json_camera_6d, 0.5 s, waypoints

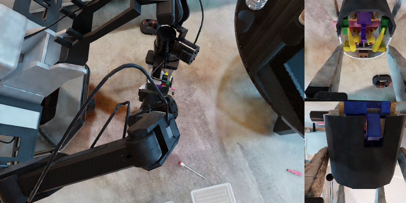R 21 -54 807, 21 -58 79, -97 -23 9, 88. L 31 -110 758, -2 42 91, -97 -24 9, 61. Camera 987, 0 -33 -94
{"right": {"position": [0.021, -0.054, 0.807], "rotation": [-0.126, 0.785, 0.606, -0.970, -0.225, 0.091], "gripper": 0.088}, "left": {"position": [0.031, -0.110, 0.758], "rotation": [-0.254, 0.878, -0.406, -0.967, -0.237, 0.093], "gripper": 0.061}}

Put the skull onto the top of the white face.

{"right": {"position": [0.022, -0.056, 0.808], "rotation": [-0.126, 0.786, 0.605, -0.970, -0.225, 0.089], "gripper": 0.046}, "left": {"position": [0.031, -0.110, 0.758], "rotation": [-0.254, 0.878, -0.406, -0.967, -0.238, 0.092], "gripper": 0.060}}
